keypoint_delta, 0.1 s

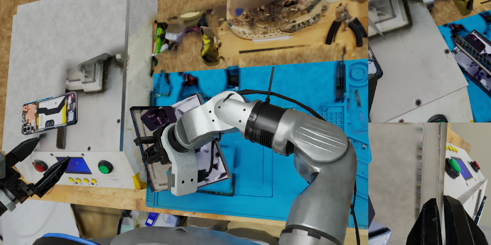R -345 587 23, -84 46 -29, -44 -89 -13, 3. L -474 468 33, 38 59 71, 90 -6 -43, 82. Camera 708, -41 90 14, 91 42 0

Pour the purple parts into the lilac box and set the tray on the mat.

R507511500484468495492474497 L500500500
